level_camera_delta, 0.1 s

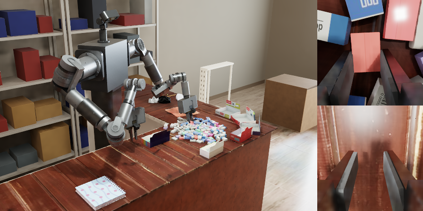R -135 785 1633, 9 99 -10, -77 0 -63, 20. L 208 845 2019, 16 98 -13, -66 0 -75, 19. Camera 858, 0 34 94, 100 0 0

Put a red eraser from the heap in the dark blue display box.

R500500500500500500498 L500495500500500500496
